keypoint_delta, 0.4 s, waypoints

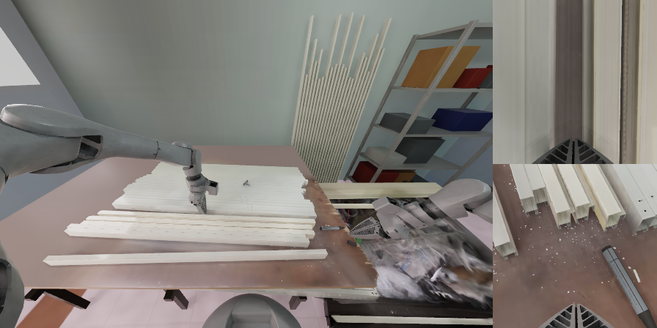R 447 560 328, -47 86 19, 38 0 93, 0. L -227 611 478, 0 100 -1, -5 -1 -100, 0. Base. Camera 652, 0 54 84, 100 0 0

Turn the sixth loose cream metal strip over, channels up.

R479502496498499494496500495 L503504493500500501501500501 B500500500
